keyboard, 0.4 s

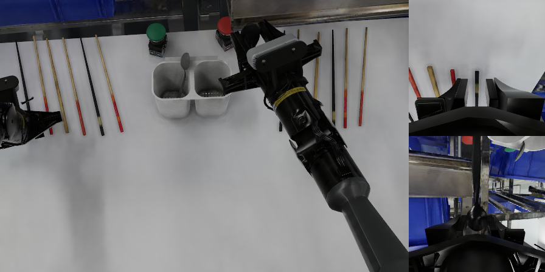R 74 743 410, -38 23 90, -92 2 -39, 34. L -346 983 332, -7 97 25, -96 0 -28, 22. Camera 1019, 0 95 31, 100 0 0

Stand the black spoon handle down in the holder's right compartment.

R> a32 f3 s6 i5 q7 j4 x34 L> f1
